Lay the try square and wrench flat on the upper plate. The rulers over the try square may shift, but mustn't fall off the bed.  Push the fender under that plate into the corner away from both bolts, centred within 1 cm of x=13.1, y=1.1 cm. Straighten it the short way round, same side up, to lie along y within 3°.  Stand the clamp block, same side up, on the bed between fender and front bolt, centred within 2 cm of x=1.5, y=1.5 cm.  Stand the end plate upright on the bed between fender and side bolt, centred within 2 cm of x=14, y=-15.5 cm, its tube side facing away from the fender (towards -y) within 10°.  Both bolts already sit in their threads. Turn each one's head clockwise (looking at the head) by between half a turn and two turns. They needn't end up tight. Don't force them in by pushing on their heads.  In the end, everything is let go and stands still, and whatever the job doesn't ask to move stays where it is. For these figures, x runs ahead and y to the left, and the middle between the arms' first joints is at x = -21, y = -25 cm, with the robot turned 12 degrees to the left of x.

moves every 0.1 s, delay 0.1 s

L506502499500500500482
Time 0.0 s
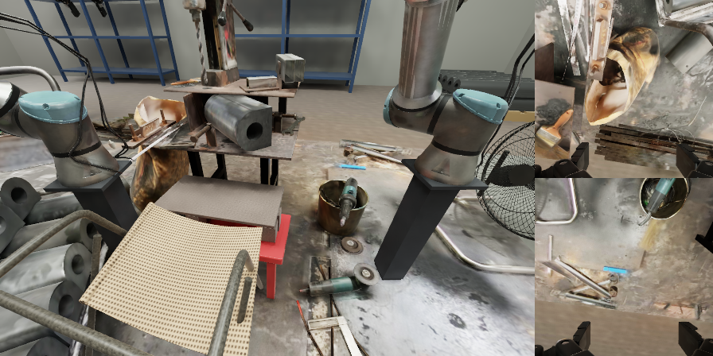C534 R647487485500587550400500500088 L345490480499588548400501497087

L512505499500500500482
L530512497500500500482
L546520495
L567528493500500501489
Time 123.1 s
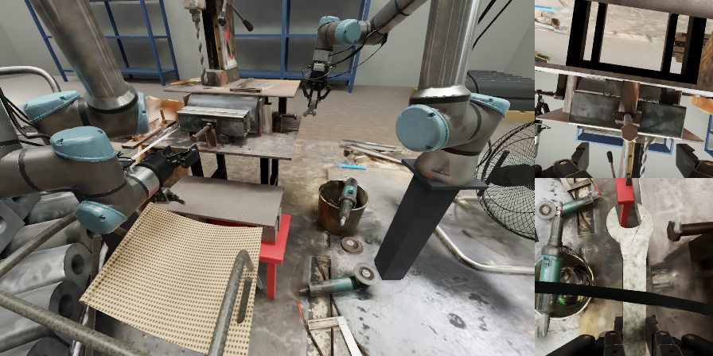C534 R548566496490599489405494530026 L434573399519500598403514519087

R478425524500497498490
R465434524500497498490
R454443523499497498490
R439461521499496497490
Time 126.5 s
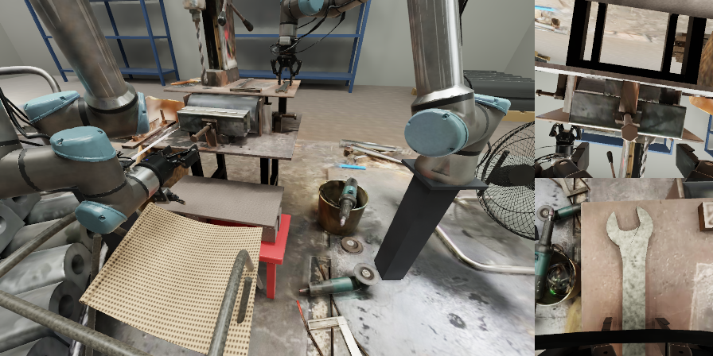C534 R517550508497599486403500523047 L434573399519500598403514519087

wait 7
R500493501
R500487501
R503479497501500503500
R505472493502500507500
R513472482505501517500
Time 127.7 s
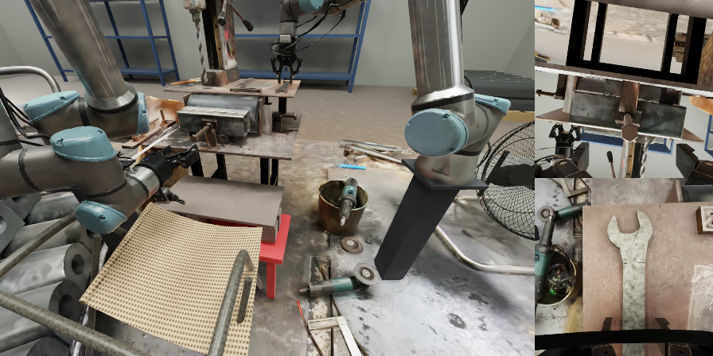C534 R517546507496599487403499523046 L434573399519500598403514519087

R521474472508502526500
R530483461511502536500
R536491453514503544500
R542508446517503551500
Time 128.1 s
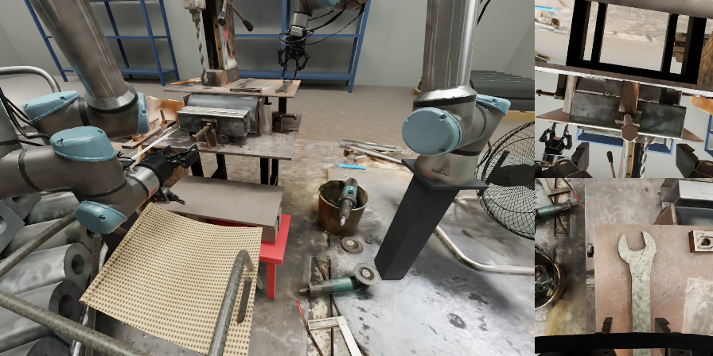C534 R522541500472596493406475523046 L434573399519500598403514519087

R546521441519503556500
R542534442519503557500
R538542444519503556500
R528545451517503551500
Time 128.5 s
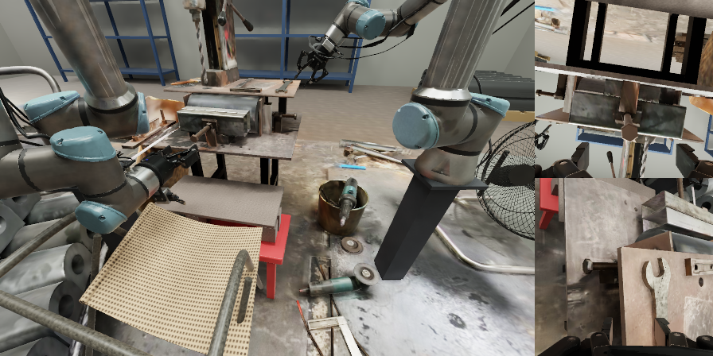C534 R531546490436577505425437520046 L434573399519500598403514519087

R521544456516503546500
R514542463514502541500
R509540468512502537500
R505536473510502532500
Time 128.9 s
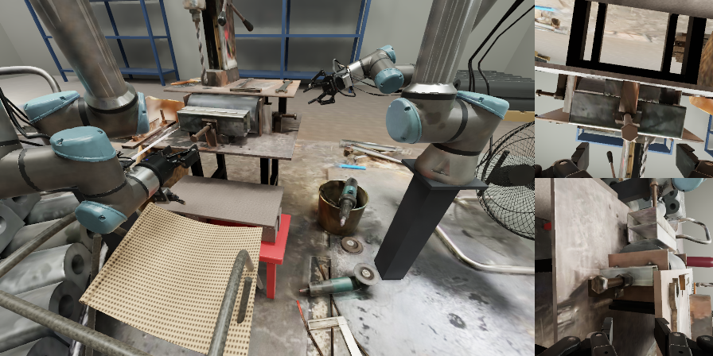C534 R537557480412545514457411512046 L434573399519500598403514519087

R502534477509502528500
R500531480507501524500
R498531481506501522500
R495530483506501520500
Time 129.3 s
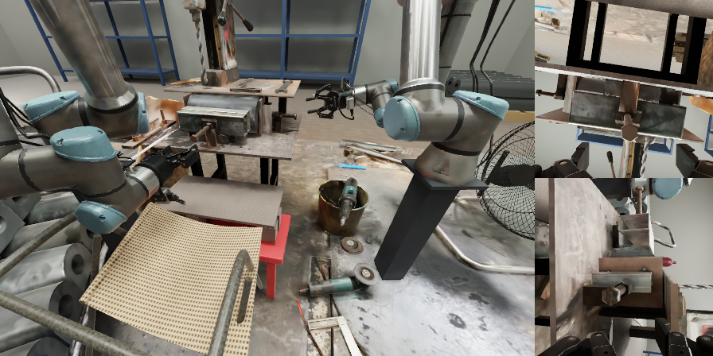C534 R538565476404520519481402505046 L434573399519500598403514519087

R492529485505500518500
R486527487505500516500
R480526488504500514500
R475522490503499511500
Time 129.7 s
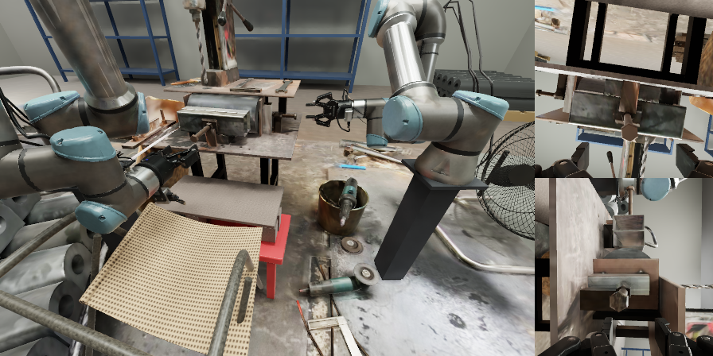C534 R536569474402507520493400501046 L434573399519500598403514519087

R473518493502499508500
R479512496501499505500
R486507498
R492504500
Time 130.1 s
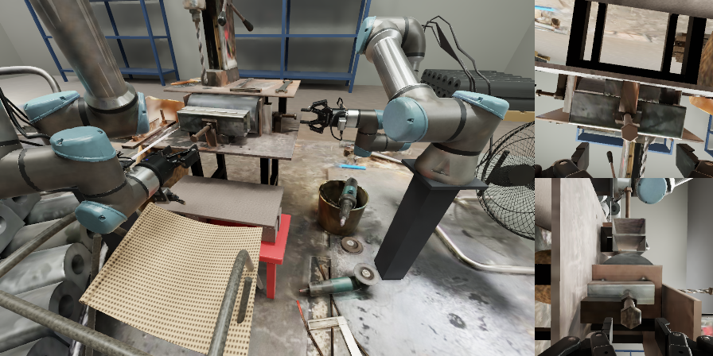C534 R531573473402501519499400499046 L434573399519500598403514519087

R496503500
R498502500
R499502500
hold
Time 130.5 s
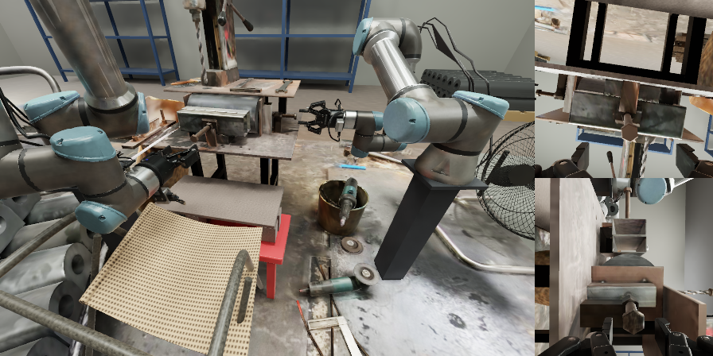C534 R530573473402500519500400499046 L434573399519500598403514519087

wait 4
R495499501
R490499501
R485499502
R482498503
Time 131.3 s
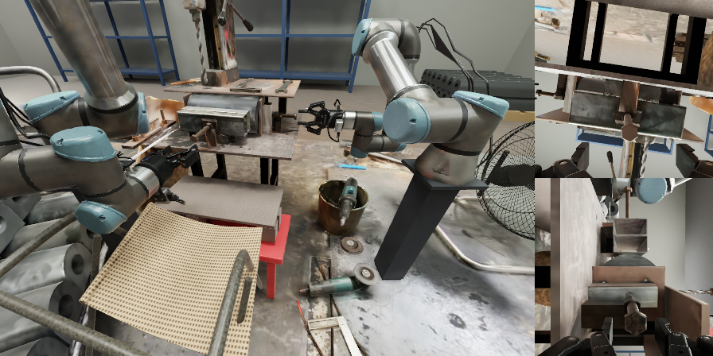C534 R528574473402500519500400500046 L434573399519500598403514519087

R485498503501500500490
R489498503501500500490
R494498502501500500490
R497498501
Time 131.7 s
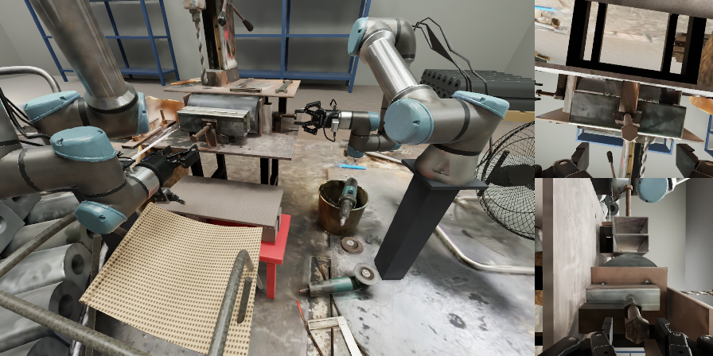C534 R525574473402500519500400500041 L434573399519500598403514519087

R498498501
R499498501
hold
hold
hold
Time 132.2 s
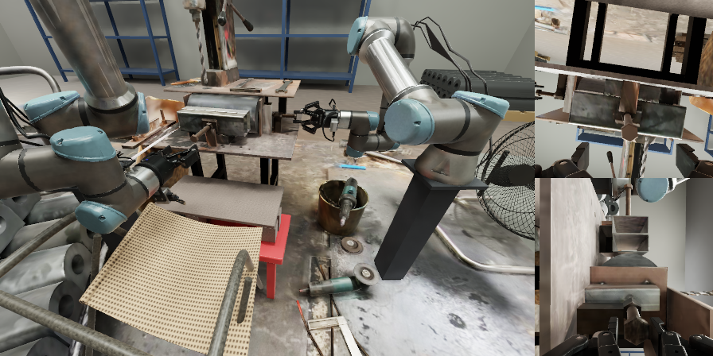C534 R524574473402500519500400499036 L434573399519500598403514519087

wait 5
R500501499500500500491
R500501499500500500491
R500501499500500500491
hold
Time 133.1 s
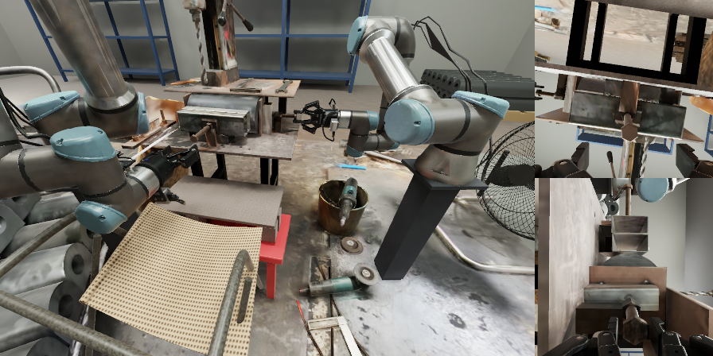C534 R524573473402500519500400499034 L434573399519500598403514519087

hold
hold
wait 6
R500500500493500502500
R500500500485500503500
